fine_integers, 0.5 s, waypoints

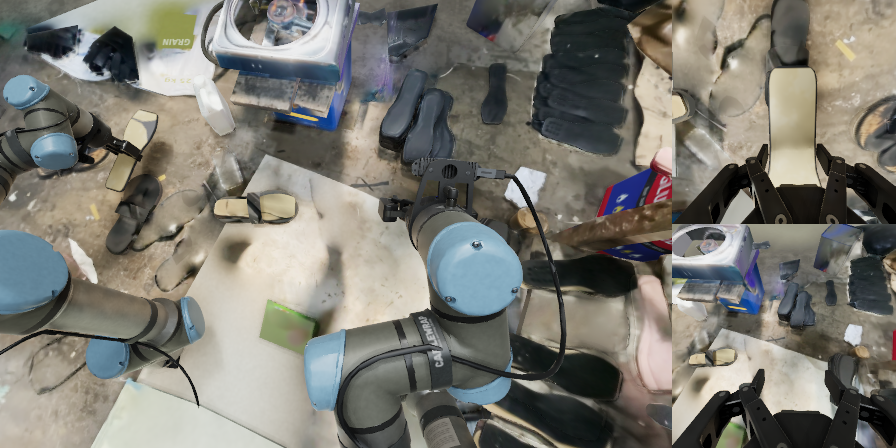R 372 -365 420, 50 0 -87, -1 -100 0, 88. L 540 462 127, 0 0 -100, 18 98 0, 74. Camera 189 -261 980, 22 8 -97, 11 -99 -5
37190,-36521,41981,30345,-115,8088,8755,53964,46240,12744,-2916,-31257,31,7417

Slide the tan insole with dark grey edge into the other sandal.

37190,-36521,41981,30345,-115,8087,8760,53727,46206,4104,-2944,-31270,15,3371
